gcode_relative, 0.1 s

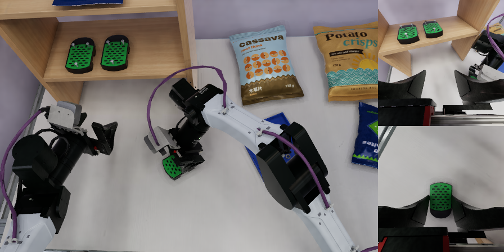R 301 96 36, -42 58 -70, 83 56 -3, 60. L 338 269 205, 94 -29 -15, -30 -96 0, 78. Camera -14 -12 852, 46 9 -88, 4 -100 -8

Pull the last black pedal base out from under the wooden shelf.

T1 G91 G1 X0.0 Y0.0 Z0.0 A0.0 B0.0 C0.0 S18.9
T2 G91 G1 X-8.4 Y-2.7 Z-6.4 A0.3 B0.8 C-3.0 S78.2
